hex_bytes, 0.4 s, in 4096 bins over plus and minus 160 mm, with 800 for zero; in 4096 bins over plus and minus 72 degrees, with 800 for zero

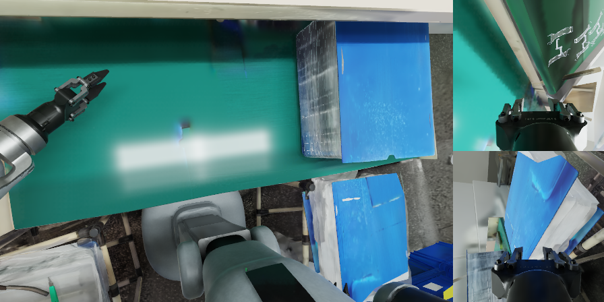R 622 743 -474, 60 46 65, -31 89 -34, 39. L -119 615 163, 59 43 69, 28 -90 33, 49. Camera 824, 27 96 0, 96 -27 0

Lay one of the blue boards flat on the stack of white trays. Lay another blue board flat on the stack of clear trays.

done
